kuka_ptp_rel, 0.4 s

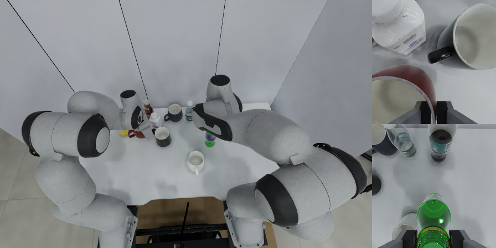R joints 6 -22 12 -153 6 131 58, 373 -181 267, 0 0 -100, 0 -100 0, 32. L joints -14 11 -1 -142 -9 147 96, 441 184 109, -11 -6 -99, -84 -53 12, 5. Camera -151 -41 1105, 53 -1 -85, -6 -100 -2

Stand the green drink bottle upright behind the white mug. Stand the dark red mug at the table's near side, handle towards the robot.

R: PTP_REL {A1 0.02, A2 -0.06, A3 0.01, A4 -0.06, A5 0.02, A6 0.20, A7 -0.01}
R: GRIP(0.0)
L: PTP_REL {A1 -0.83, A2 -5.96, A3 -0.55, A4 -9.34, A5 -3.63, A6 4.56, A7 -9.73}
L: GRIP(0.0)
